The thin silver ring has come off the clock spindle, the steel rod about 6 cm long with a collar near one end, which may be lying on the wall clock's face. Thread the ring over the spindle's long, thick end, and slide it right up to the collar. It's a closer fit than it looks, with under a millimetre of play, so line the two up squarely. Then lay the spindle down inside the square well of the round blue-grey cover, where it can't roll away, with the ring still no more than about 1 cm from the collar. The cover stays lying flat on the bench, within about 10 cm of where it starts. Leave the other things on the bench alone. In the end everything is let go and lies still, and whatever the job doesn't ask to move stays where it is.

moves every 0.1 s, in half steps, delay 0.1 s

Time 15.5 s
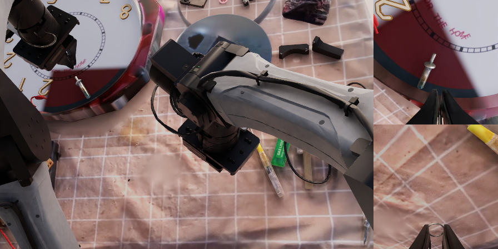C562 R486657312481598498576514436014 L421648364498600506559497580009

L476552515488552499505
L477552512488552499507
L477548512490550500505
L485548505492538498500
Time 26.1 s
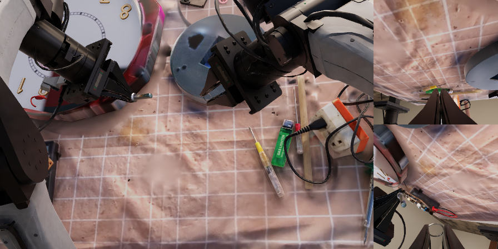C562 R487635329428569506542550424014 L451647340553584485525502597003

R480458506505500526490 L554466487498472479498
R479468504506500520490 L548468488500478482498
R481474502505500515490 L539470488501482486498
R480482500505498513490 L531470490502488488498
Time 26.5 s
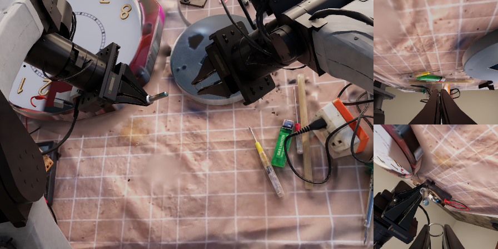C562 R484631332422562508535555424014 L459646337561579489513504599003

R480492498504498511490 L524472495504490491498
R477498495502496509490 L520474494504492493498
R479502492501496506490 L518476494504494493498
R479506492501496506490 L516476493504496493498
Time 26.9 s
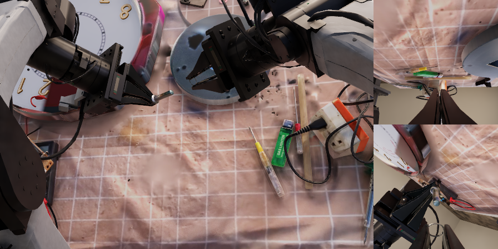C562 R482630333420560509533557425014 L460646337562578491510504599003

R478510495 L513476495504496493498
R480510496 L512476492503498495498
R483512494 L512476492503498495498
R485510495 L509478494503498495498
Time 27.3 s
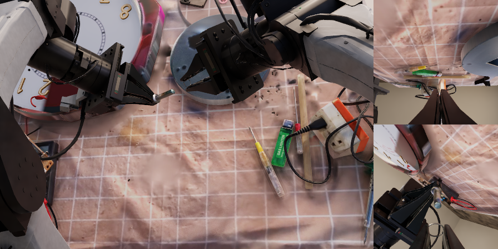C562 R481631333420559509533557425014 L460645337563578492509503600003

R489508494 L508486493
R491508494 L505496497
R493508494 L501502496
R493508494
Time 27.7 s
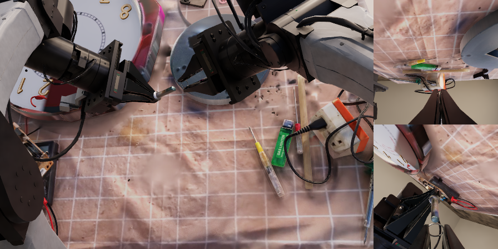C562 R480631333419558509533557425014 L462642336564576494508501600003

R493508492
R493508492
R495506493
R496500497
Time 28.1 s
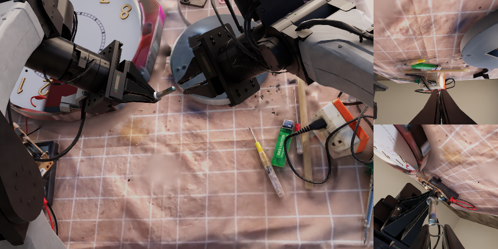C562 R479633332419558509533557425014 L462642336564576494508501600003

hold
R498496500
hold
hold
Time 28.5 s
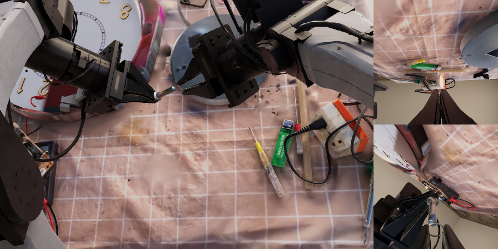C562 R479633332419558509533558425014 L462642336564576493508501600003

hold
hold
R494500499
R490500498
R484502499
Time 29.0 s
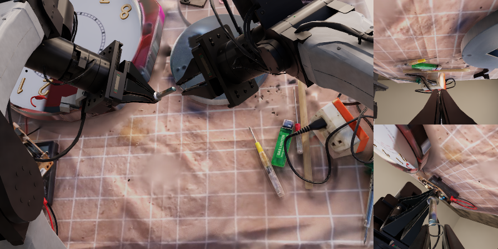C562 R478632332419557508533558425014 L462642336564576493508502600003

R484502501
R489502504
R494498507
R498496510
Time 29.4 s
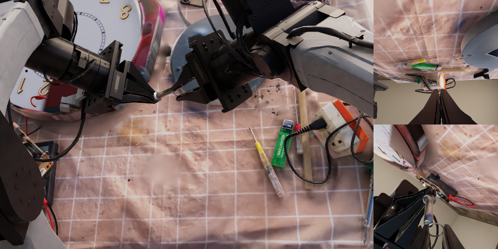C562 R476633331418557507534557425014 L462642336564576493508502600003

R500496510
R500496510
R500496510
R500496510
R500496508
R498494508
